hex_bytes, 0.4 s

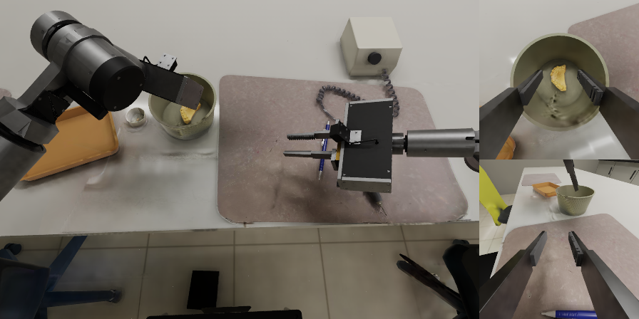R 110 466 242, -86 46 22, 25 0 97, 32. L -120 464 365, 19 87 46, 92 1 -40, 49. Camera 555, 1 91 41, 100 -1 0

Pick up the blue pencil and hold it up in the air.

800800800800800800A628C980C6538008057FE770
